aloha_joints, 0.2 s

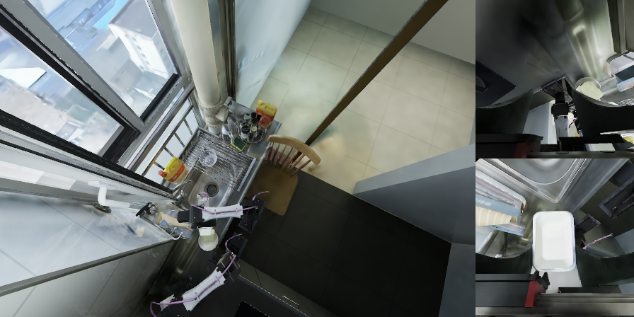R joints 34 94 91 -89 -6 90, 204 64 192, -8 8 -99, -83 -55 2, 82. L joints 65 85 84 -80 2 9, 103 358 193, 9 12 -99, 82 -57 1, 86. Camera 60 -47 1349, 15 -27 -95, -88 -48 0
[1.129, 1.483, 1.469, -1.403, 0.030, 0.165, 0.98, 0.586, 1.642, 1.593, -1.546, -0.110, 1.569, 0.94]

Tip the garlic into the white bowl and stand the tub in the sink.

[1.129, 1.483, 1.469, -1.403, 0.030, 0.165, 1.00, 0.570, 1.608, 1.433, -1.440, 0.264, 1.542, 0.64]
